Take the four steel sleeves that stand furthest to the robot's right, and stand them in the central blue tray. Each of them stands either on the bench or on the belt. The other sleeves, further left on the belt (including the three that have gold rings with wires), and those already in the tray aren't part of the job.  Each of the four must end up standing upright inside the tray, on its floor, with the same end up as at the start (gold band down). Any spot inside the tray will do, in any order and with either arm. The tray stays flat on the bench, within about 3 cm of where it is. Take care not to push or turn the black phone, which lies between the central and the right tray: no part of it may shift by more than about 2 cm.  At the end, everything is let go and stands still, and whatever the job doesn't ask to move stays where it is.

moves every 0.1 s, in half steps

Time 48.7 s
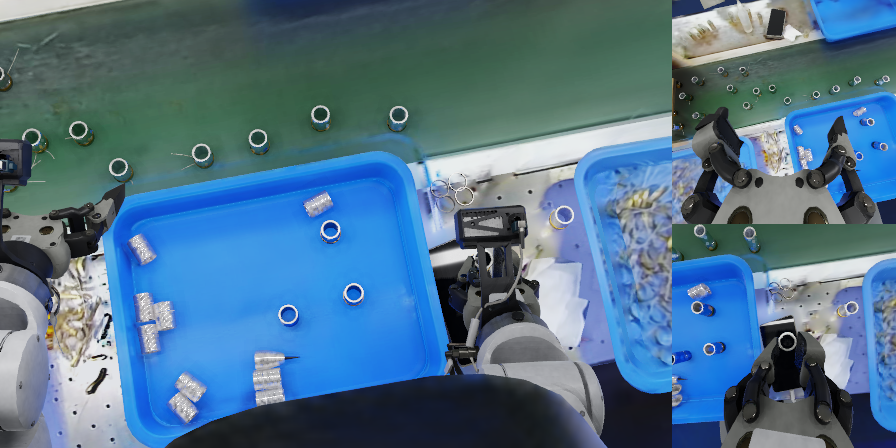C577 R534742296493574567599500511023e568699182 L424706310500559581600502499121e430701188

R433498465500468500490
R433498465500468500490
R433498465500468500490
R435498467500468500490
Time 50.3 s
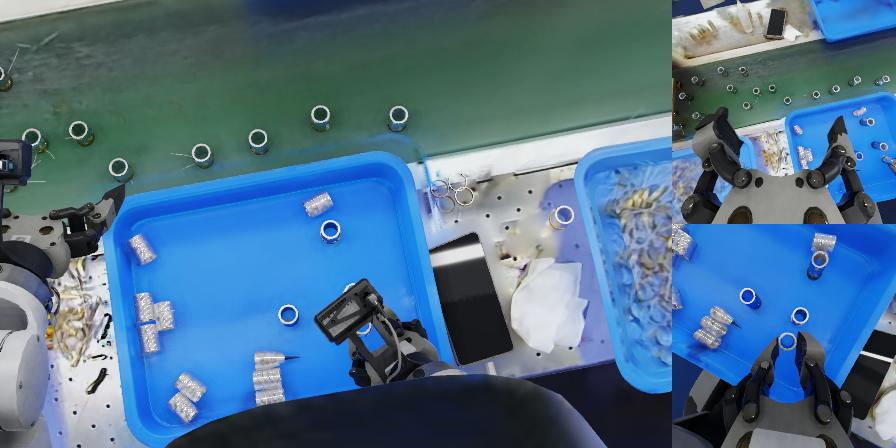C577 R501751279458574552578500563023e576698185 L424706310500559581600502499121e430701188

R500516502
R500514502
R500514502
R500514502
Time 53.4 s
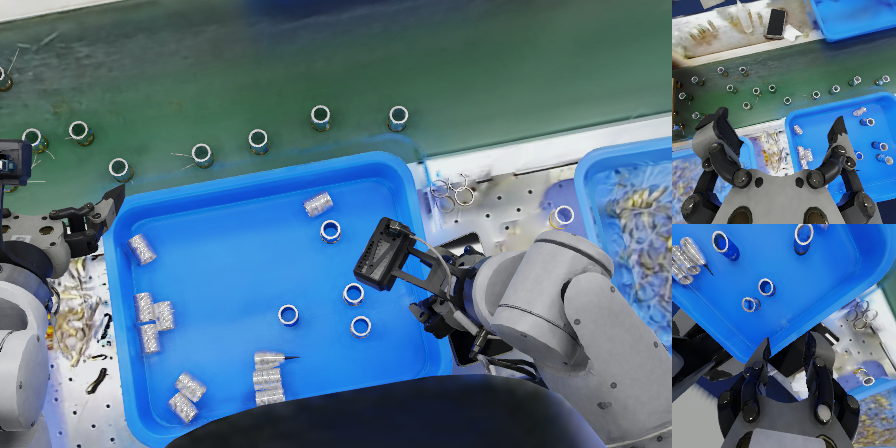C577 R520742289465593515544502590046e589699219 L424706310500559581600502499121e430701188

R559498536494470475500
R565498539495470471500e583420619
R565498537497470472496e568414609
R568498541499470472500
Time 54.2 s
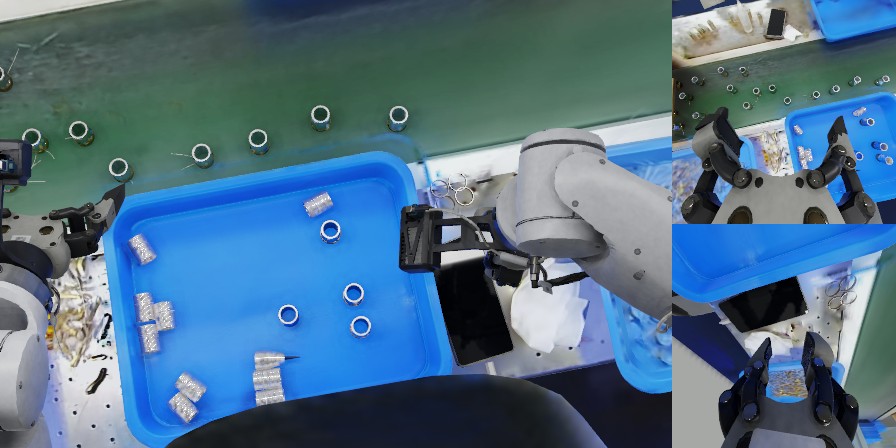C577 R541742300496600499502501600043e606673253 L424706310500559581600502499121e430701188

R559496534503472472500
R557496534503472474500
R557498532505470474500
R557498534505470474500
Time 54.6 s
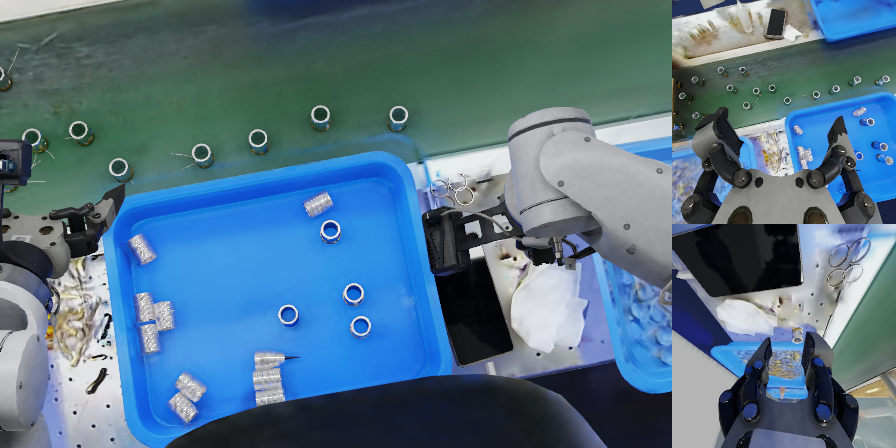C577 R551741306513599502481500598043e606665259 L424706310500559581600502499121e430701188

R551500529506472477500
R546502527506478480500
R537504516504484484500e503472512
R529506513503486486500e503470514
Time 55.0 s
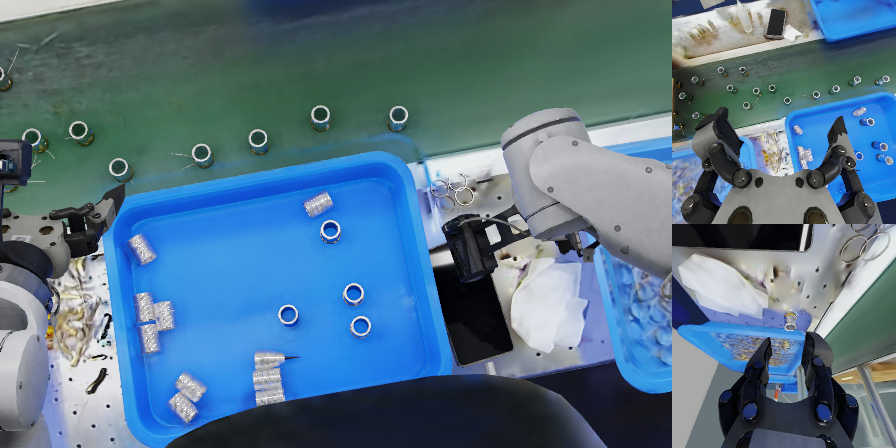C577 R559742311524597508467500594043e606661262 L424706310500559581600502499121e430701188

R527504515505488488500
R521506512503490490500
R518508506503492492500
R512506503502494496500e501474512
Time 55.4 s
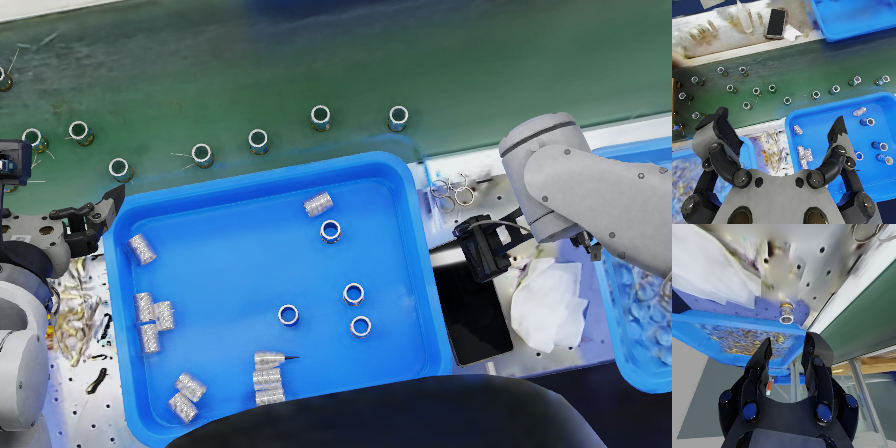C577 R562743313529595513461500592043e606659263 L424706310500559581600502499121e430701188

R506508499500494496500e498470516
R513506507503492492500
R509510507503490492500
R506510501500494496500
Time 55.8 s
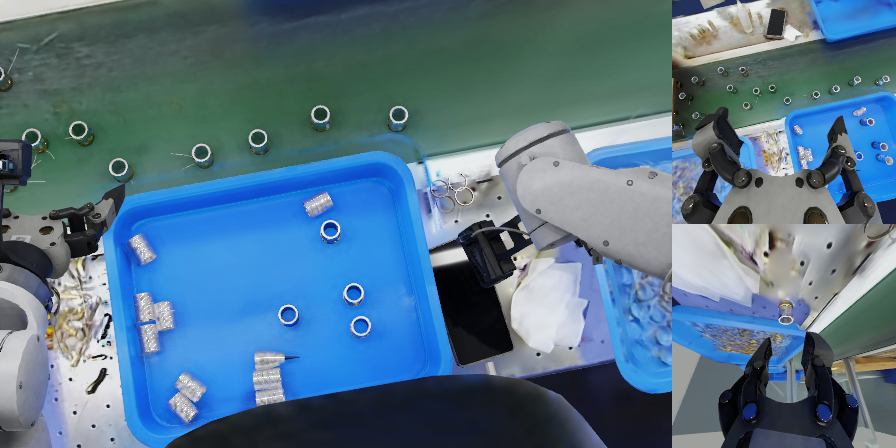C577 R564744314531594516457500590043e605656265 L424706310500559581600502499121e430701188

R502508496e495482510
R502504496e497482510
R504498502
hold
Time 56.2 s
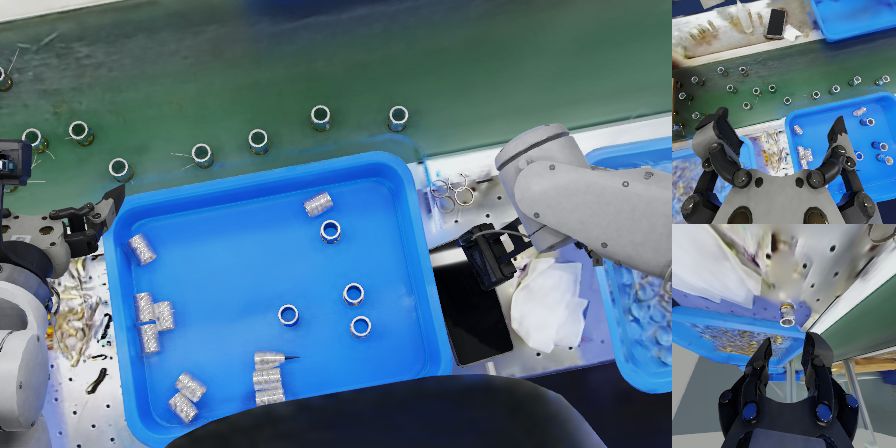C577 R564745314531594515456500590043e605654266 L424706310500559581600502499121e430701188

hold
hold
R504518502
R506532505
R504530500
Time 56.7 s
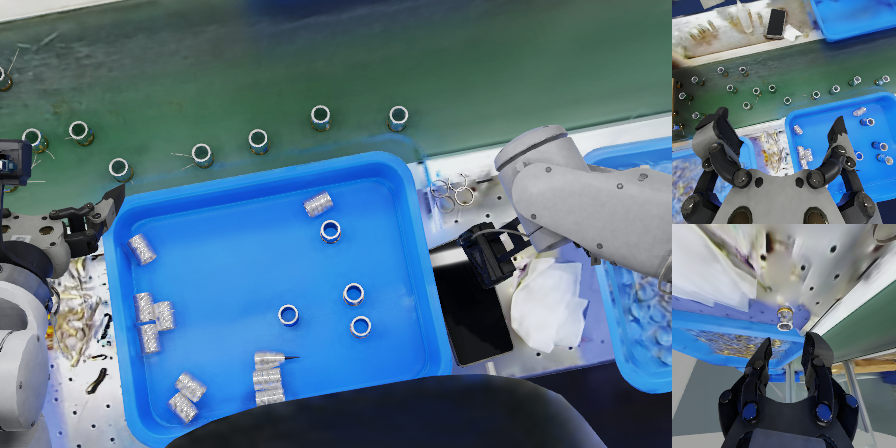C577 R564748315532594516456500590043e604655267 L424706310500559581600502499121e430701188

R500526496e486488515
R500526498e484484519
R504520502
R502516504
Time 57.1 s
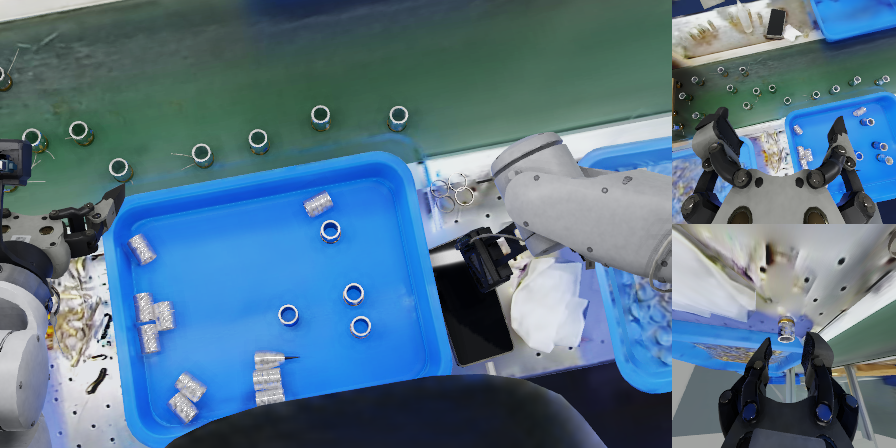C577 R564753315532594516456500590043e602654269 L424706310500559581600502499121e430701188

R500516500
R500516496
R500514496e491490511
R500514496e489488513
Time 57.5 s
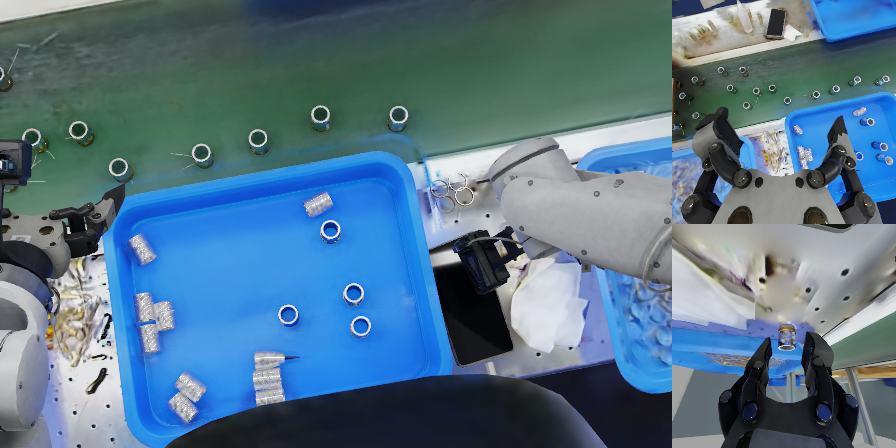C577 R564756314531594515456500590043e600654270 L424706310500559581600502499121e430701188

R502510502
R502508502
R500504500500500498460
R500504498500500500460
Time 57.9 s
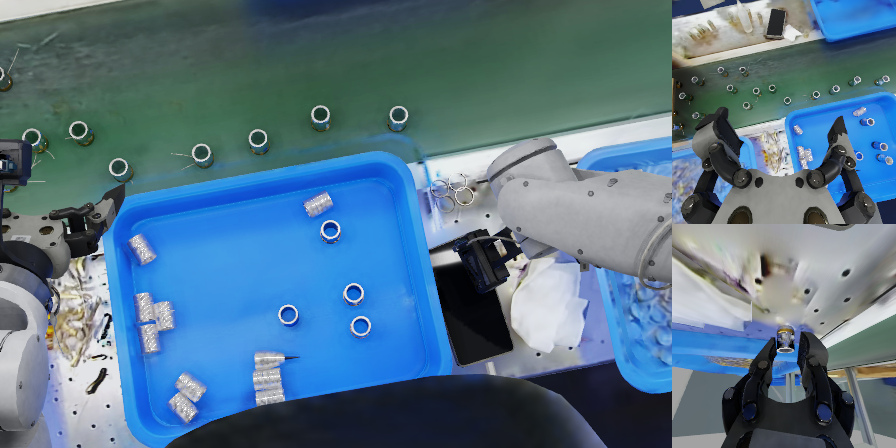C577 R564757315532593516456500590027e599653271 L424706310500559581600502499121e430701188

R500502498500498500471
R500502496500500500478
R503502494498500500478
R502502496498500500478
R502502496
R500502496
R500502496
R502502496
R502502496
R500502496
R500502496
R502502496
R502502496
R500502496
R502502496
R502502496
R502502496
R500502496
R500502496
R502502498
R502502498
R500502496
R500502496
R502502498
R500502498
R500502496
R502502496
R502502496
R500502498
R498490496
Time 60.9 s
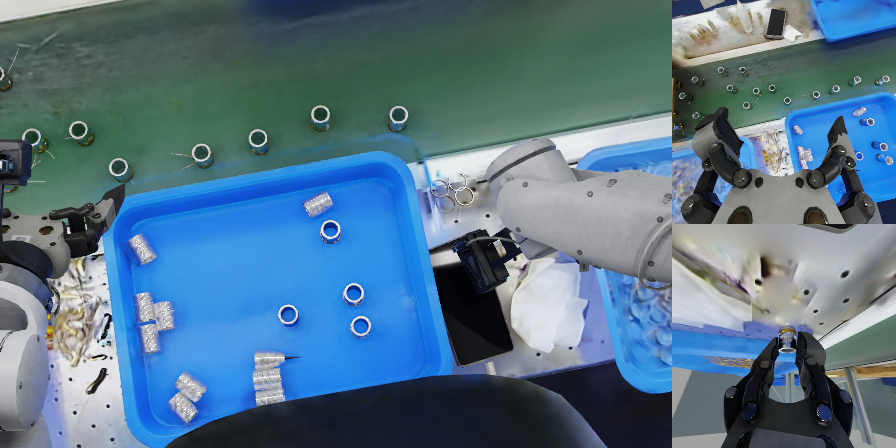C577 R564757315532593516456500590024e599653271 L424706310500559581600502499121e430701188

R496476496
R494456497
R494444501
R488440501
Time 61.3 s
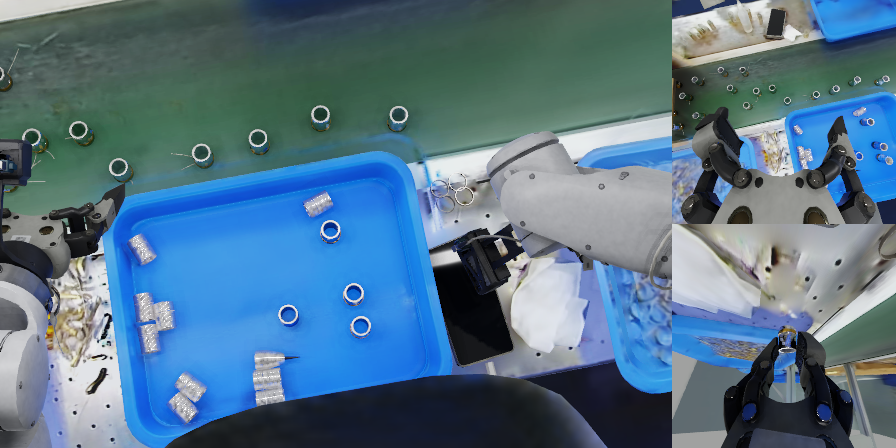C577 R563749313532593515456501590024e601649270 L424706310500559581600502499121e430701188

R482442498e501456510
R486464501e497466510
R495482506
hold
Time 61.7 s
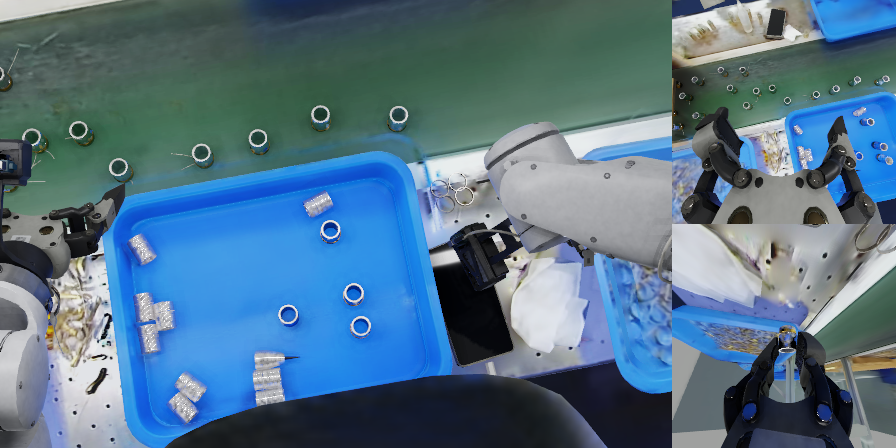C577 R561743313532593515456500590024e601645272 L424706310500559581600502499121e430701188

hold
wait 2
R476500496
R453500489500498500490
R431500487
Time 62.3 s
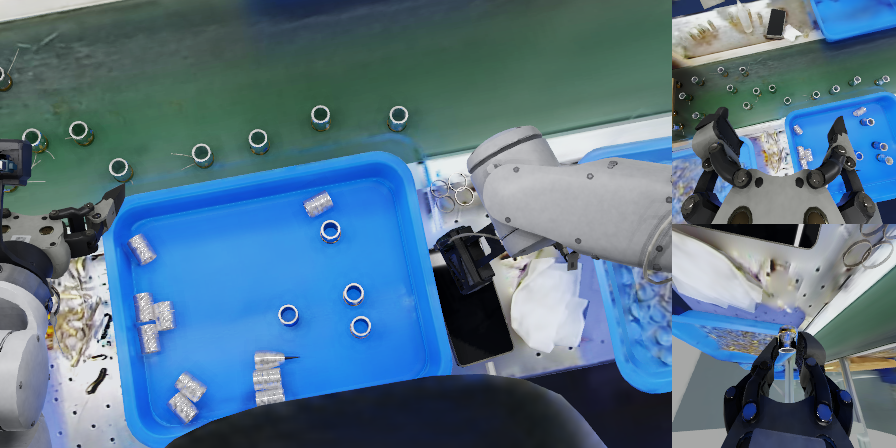C577 R556742312532593516456500590024e597645274 L424706310500559581600502499121e430701188

R427500485500494500490e445490533
R425500485500494500490e438484534
R429496489502494500490
R429496491502494500490
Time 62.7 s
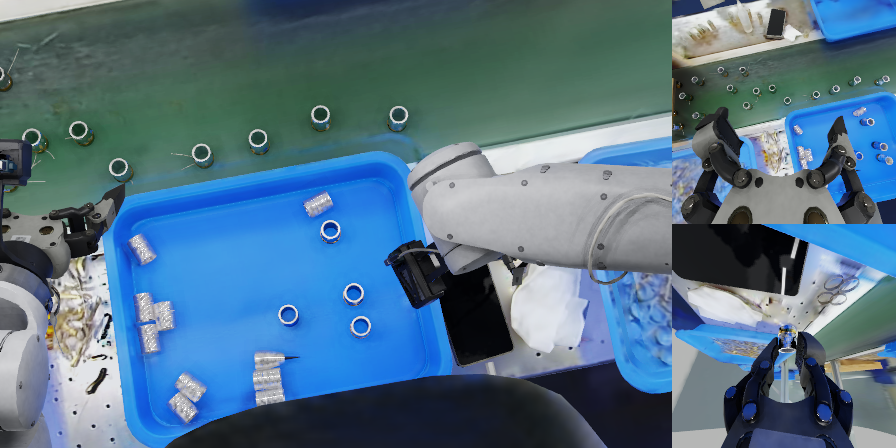C577 R542742309532593517453500588024e587643279 L424706310500559581600502499121e430701188

R427498489
R425500485500494500490e429486523
R425500485500494500490e425478523
R429496489502494500490
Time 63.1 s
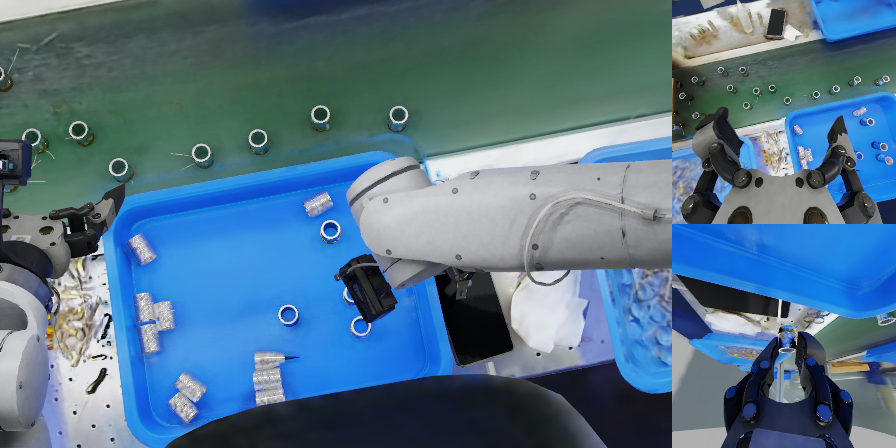C577 R528742306531593517451500587024e574642283 L424706310500559581600502499121e430701188

R429496491502494500490
R427498487e425488509
R425500485500496500490e419484506
R427496491502494500490
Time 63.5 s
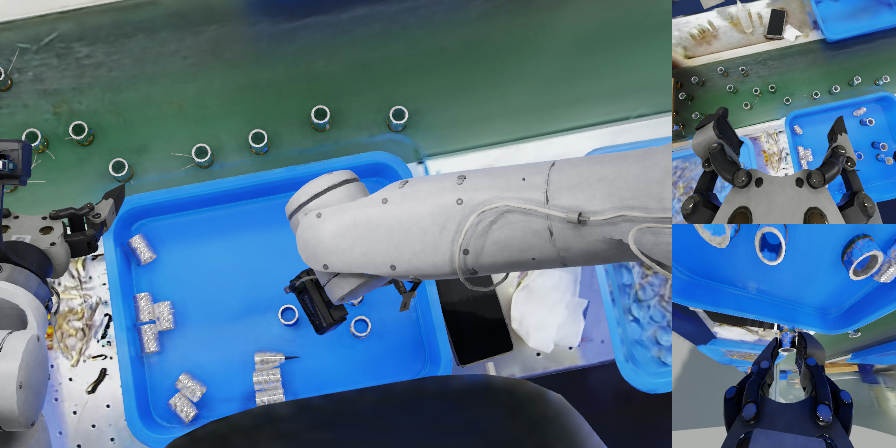C577 R515742303531593518449500586024e561640285 L424706310500559581600502499121e430701188

R427498489
R427500485500496500490e424492495
R425502483500494500490e421488490
R427502489502494500490
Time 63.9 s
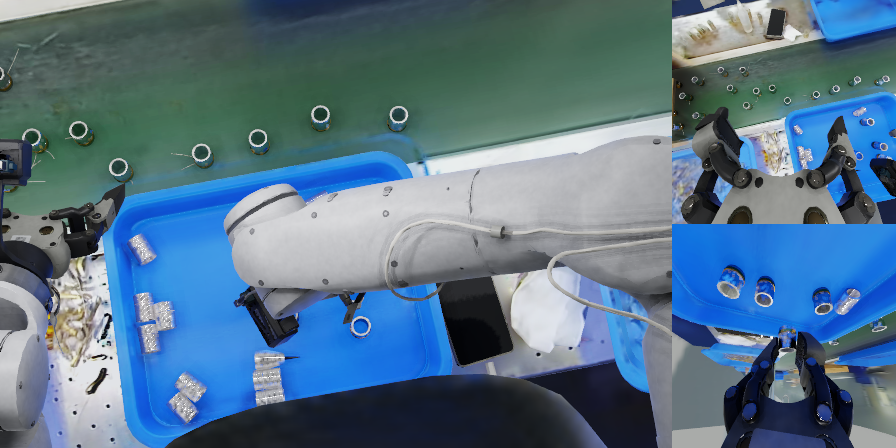C577 R501742300530593519447500585024e547640283 L424706310500559581600502499121e430701188

R427508487502496500490
R435524484500496500490
R443532482e438516478
R463526488e453506483
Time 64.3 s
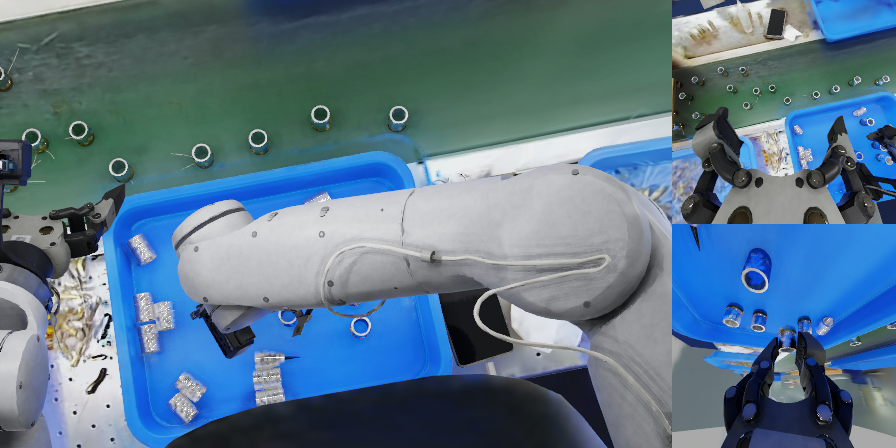C577 R490746298530594519446500584024e536643280 L424706310500559581600502499121e430701188

R480526496
R490530499
R493532493
R494518495
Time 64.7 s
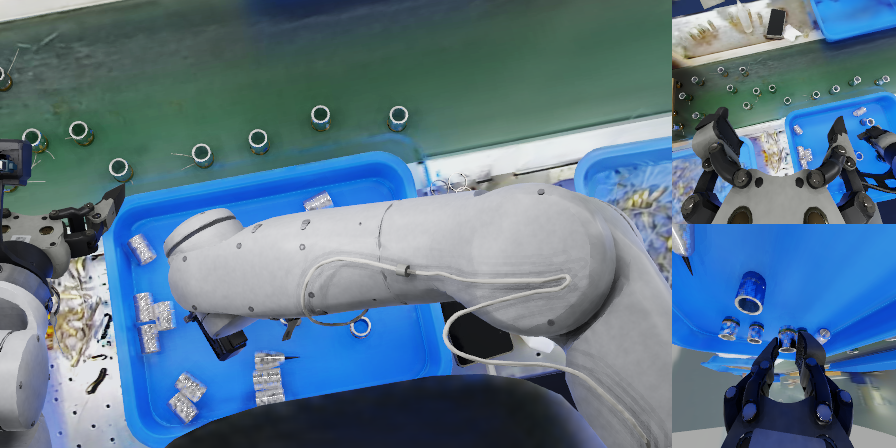C577 R488750298530593520445500584024e532646278 L424706310500559581600502499121e430701188

R496514496
R498516498
R498518498
R498516498
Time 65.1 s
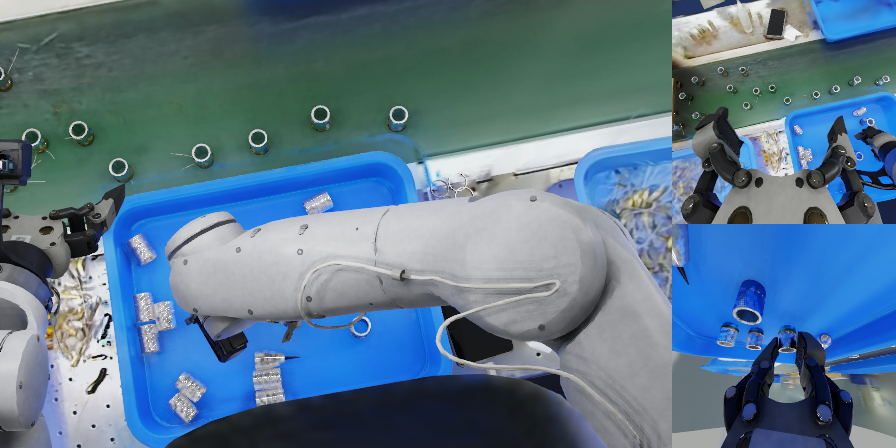C577 R488753298530593520445500584024e532648278 L424706310500559581600502499121e430701188

R496514498
R498516496
R498514496
R498508498
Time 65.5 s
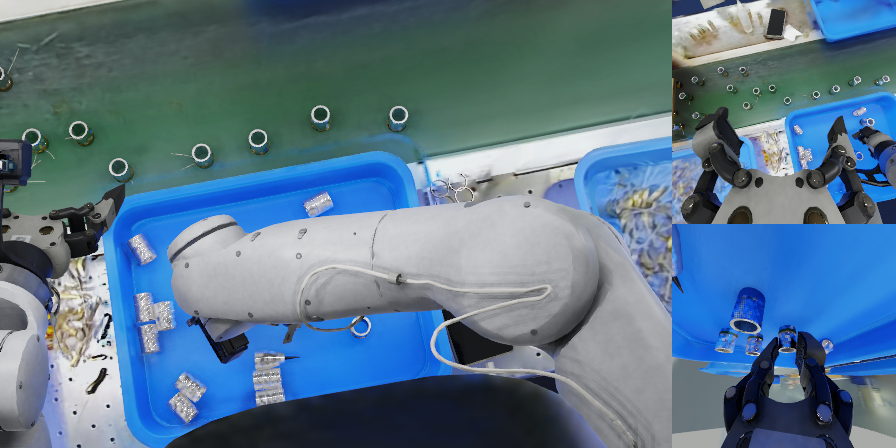C577 R488755298530593520445500584024e531649277 L424706310500559581600502499121e430701188

R496502498
hold
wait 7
R500500500500498500524
R500500500500498500524
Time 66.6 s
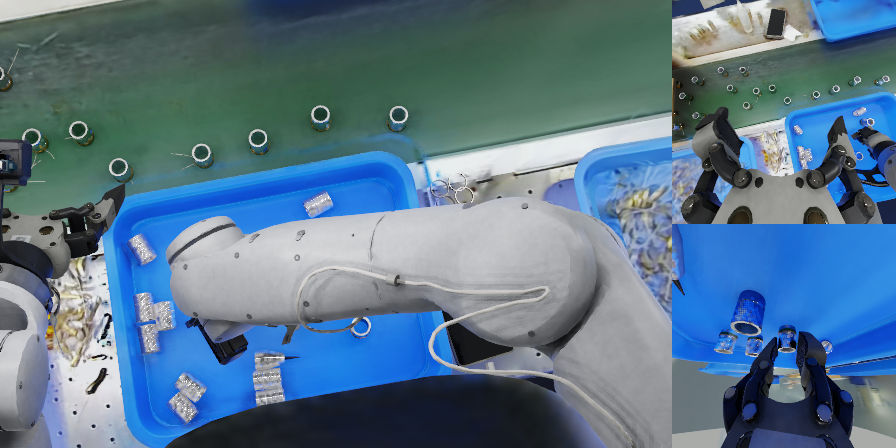C577 R487756297530593520445500583034e531649277 L424706310500559581600502499121e430701188

R500500500500500500520
hold
hold
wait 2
R502478500
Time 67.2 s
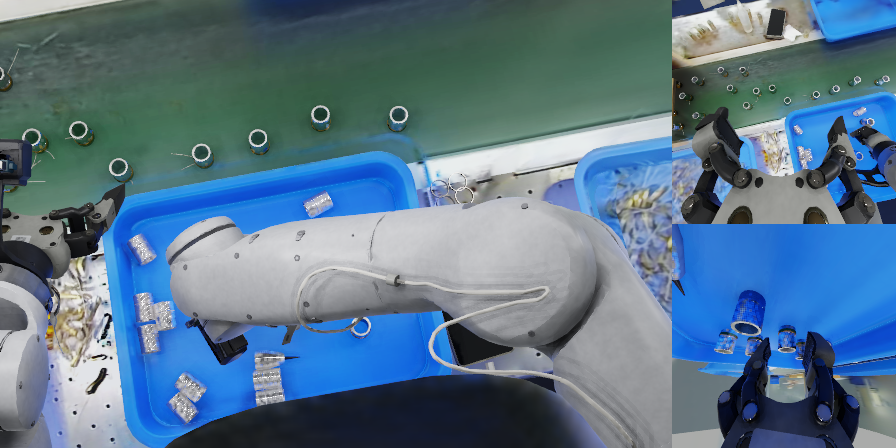C577 R487755297530593520445500583046e531648277 L424706310500559581600502499121e430701188

R502454500
R507422511500500500529
R514404517502500500529
R526406527502500502540
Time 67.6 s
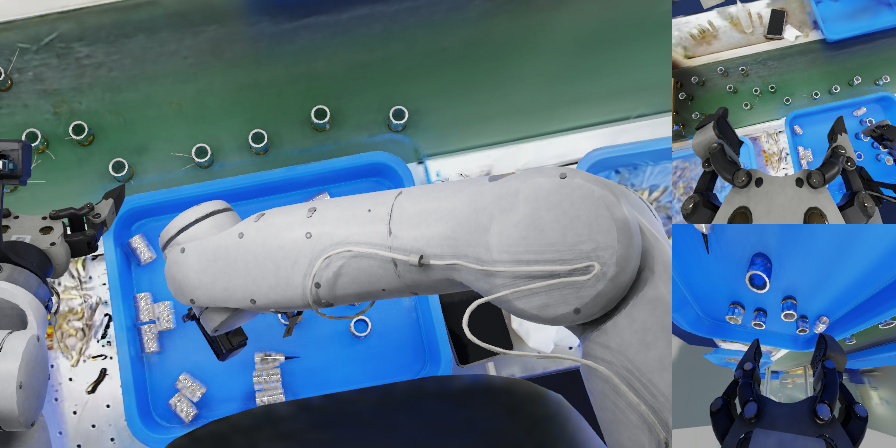C577 R489741298530594519444501583077e535639280 L424706310500559581600502499121e430701188

R535416530502500502540
R537434530502500500539
R532446525502500500521e522434502
R519470514500500500508e506454499
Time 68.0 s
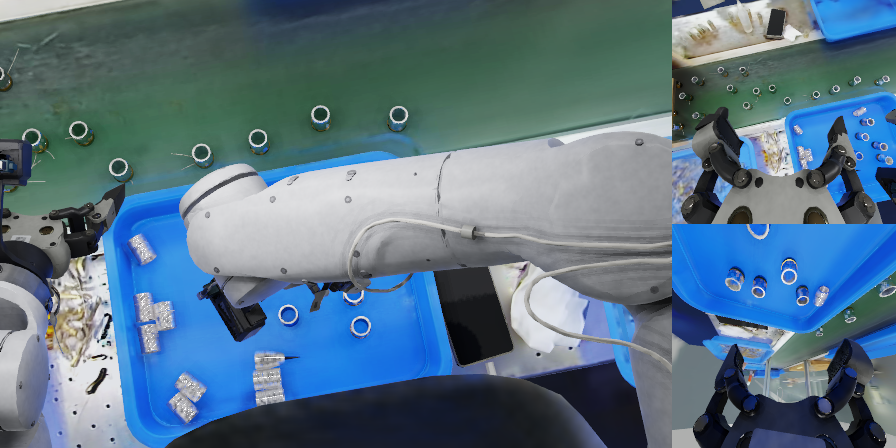C577 R495729302529594519445500583120e542628282 L424706310500559581600502499121e430701188

R511486513
R504498502
hold
hold
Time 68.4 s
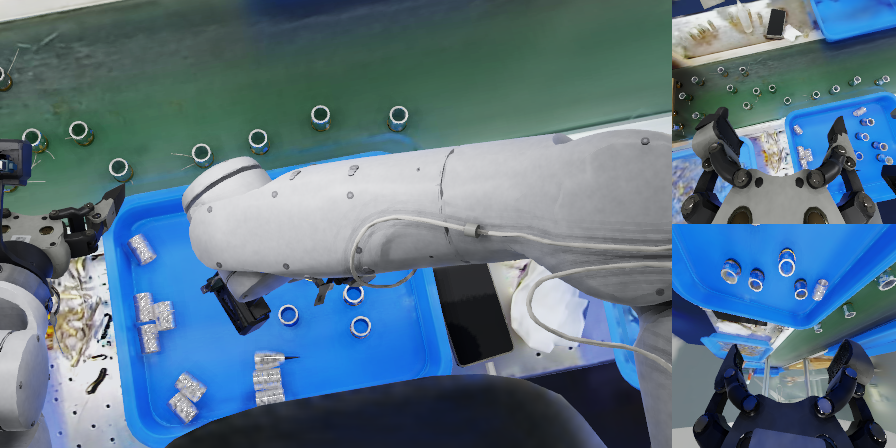C577 R495728303529594520444500583121e542626282 L424706310500559581600502499121e430701188

hold
hold
hold
hold
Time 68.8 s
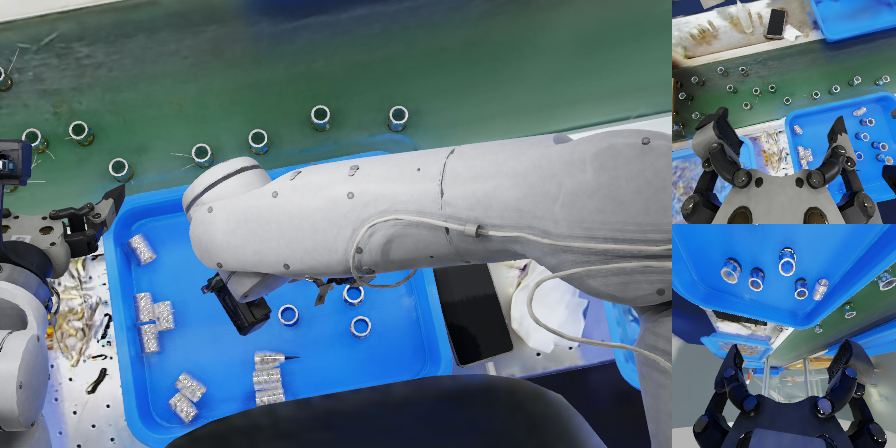C577 R496728303529594520444500583121e542626282 L424706310500559581600502499121e430701188

hold
hold
hold
hold
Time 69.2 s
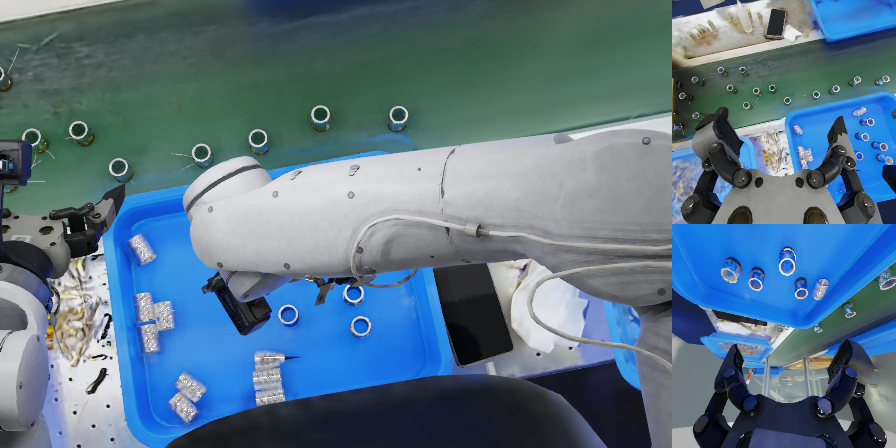C577 R496728303529594520444500583121e542626282 L424706310500559581600502499121e430701188

done
